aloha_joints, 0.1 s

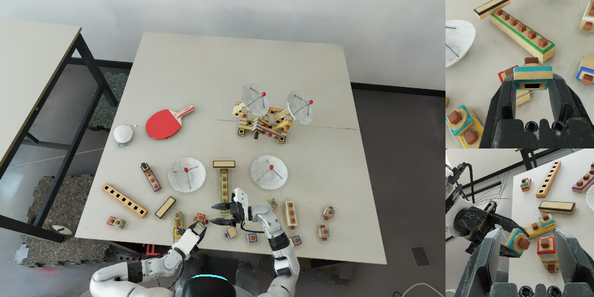R joints -42 -30 21 7 43 41 62, 281 21 159, -3 99 -17, 93 -3 -38, 51. L joints -27 73 -71 -44 -52 -1 40, 248 66 97, 81 -47 -35, -53 -84 -9, 31. Camera 65 -12 1050, 47 2 -88, 6 -100 1
[-0.469, 1.283, -1.246, -0.760, -0.902, -0.019, 0.694, 0.37, -0.734, -0.516, 0.369, 0.117, 0.755, 0.712, 1.083, 0.61]

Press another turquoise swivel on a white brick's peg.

[-0.493, 1.305, -1.213, -0.723, -0.822, -0.079, 0.638, 0.00, -0.699, -0.491, 0.318, 0.138, 0.810, 0.741, 1.045, 0.62]
